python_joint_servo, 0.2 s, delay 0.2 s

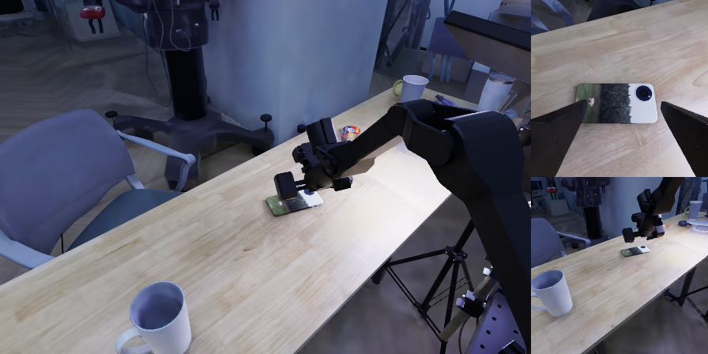R joints -27 144 91 3 0 0, 522 -264 76, 58 -29 -76, -45 -89 0, 86. Camera 165 248 595, 54 -56 -62, -72 -70 0
arm.servo_j([-0.470, 2.508, 1.592, 0.054, -0.005, 0.004])
arm.gripper.move(0.086)

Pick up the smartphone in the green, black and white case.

arm.servo_j([-0.489, 2.559, 1.600, 0.103, -0.006, 0.004])
